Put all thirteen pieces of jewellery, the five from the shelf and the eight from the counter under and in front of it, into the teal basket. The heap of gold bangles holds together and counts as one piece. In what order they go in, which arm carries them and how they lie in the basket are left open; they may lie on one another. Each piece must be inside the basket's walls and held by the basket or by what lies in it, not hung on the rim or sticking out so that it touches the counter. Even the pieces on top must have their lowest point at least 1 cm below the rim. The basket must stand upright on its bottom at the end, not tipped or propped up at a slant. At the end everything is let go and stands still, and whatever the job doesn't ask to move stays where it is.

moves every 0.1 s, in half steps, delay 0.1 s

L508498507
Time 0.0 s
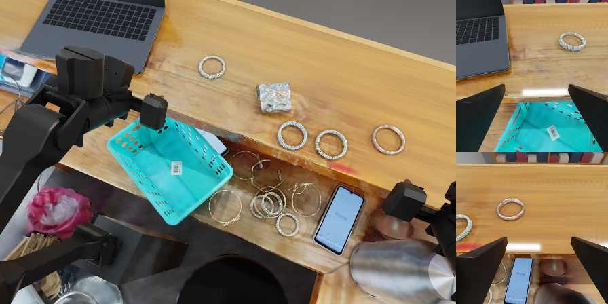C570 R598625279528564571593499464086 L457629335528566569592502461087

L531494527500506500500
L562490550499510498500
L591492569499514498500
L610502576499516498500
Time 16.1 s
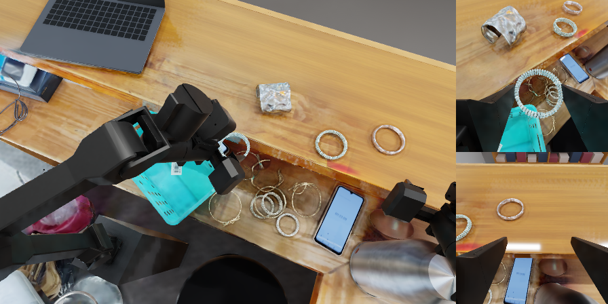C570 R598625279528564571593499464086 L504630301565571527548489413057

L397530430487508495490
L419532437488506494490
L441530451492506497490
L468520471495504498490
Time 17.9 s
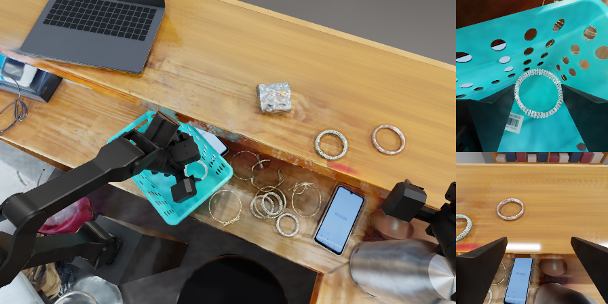C570 R598625279528564571593499464086 L482682305552585509529492405057

L489532505
L498506501
hold
hold
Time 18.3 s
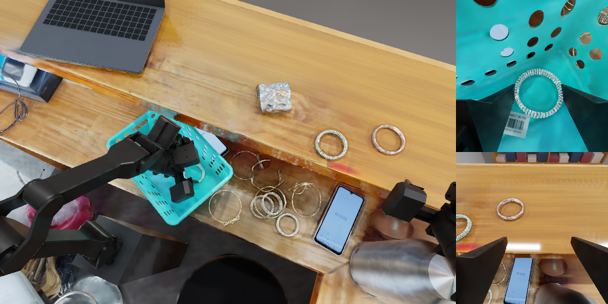C570 R598625279528564571593499464086 L479689305549587507526493404057

hold
L498500501500500500530
L500498500499500498530
L500498500500500500528
L500498500500500500507
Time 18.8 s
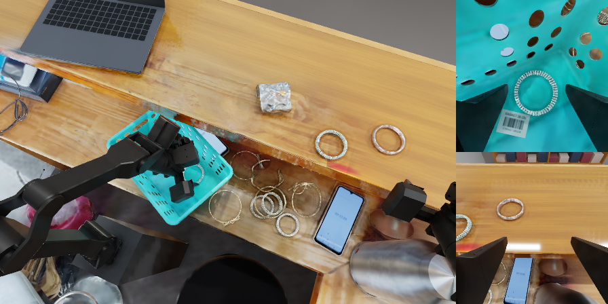C570 R598625279528564571593499464086 L479689305549587507527492404083

hold
hold
hold
L500486500505500502500
L497454499514502506500
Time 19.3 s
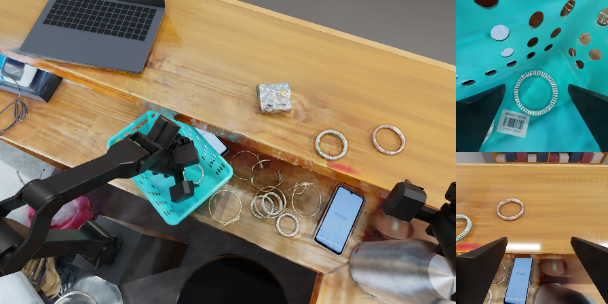C570 R598625279528564571593499464086 L479689305549587507526493404086

L489412496527502509500
L479384488535502512500
L469378477535500512500
L463394474531500509500
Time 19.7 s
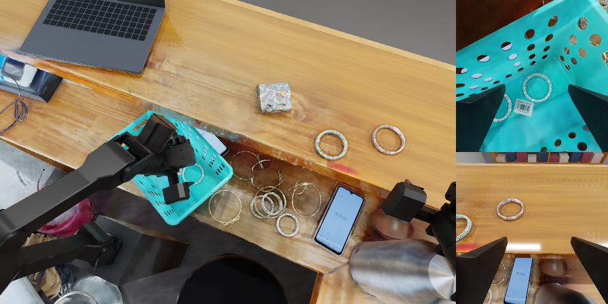C570 R598625279528564571593499464086 L477671304544587523525513404086

L470430479520500506500
L486472489508500503500
L497494499
hold
